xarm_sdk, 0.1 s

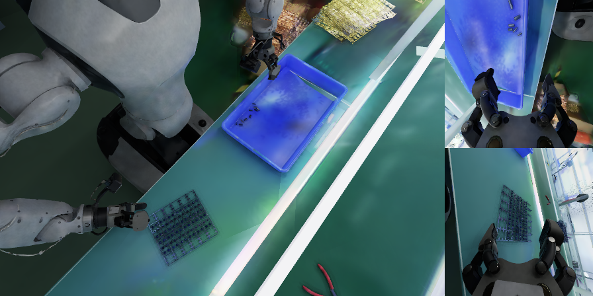R 206 -291 83, 60 72 -35, 64 -17 75, 91. L 167 362 101, 29 -20 -94, -96 -4 -29, 92. Camera 456 -219 868, -25 29 -92, 76 65 0
right.set_servo_cartesian([206.4, -290.7, 83.3, 114.9, -34.5, 125.5])
right.set_gripper_position(645)
left.set_servo_cartesian([166.5, 362.1, 100.7, -162.7, -11.5, -91.3])
left.set_gripper_position(652)

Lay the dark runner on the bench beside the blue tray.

right.set_gripper_position(650)
left.set_servo_cartesian([168.3, 366.8, 105.5, -162.4, -11.3, -91.4])
left.set_gripper_position(653)
